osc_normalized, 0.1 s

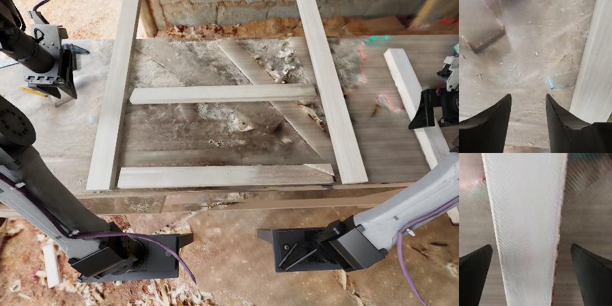R 322 -615 19, 30 2 -95, 4 -100 -1, 86. L 416 430 82, 20 9 -97, 0 -100 -9, 38. Camera 59 5 566, 33 -3 -94, -4 -100 2

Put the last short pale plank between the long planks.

[0.000, 0.001, -0.003, 0.000, 0.000, 0.000, -1.00, 0.000, 0.000, 0.000, 0.000, 0.000, 0.000, 0.12]
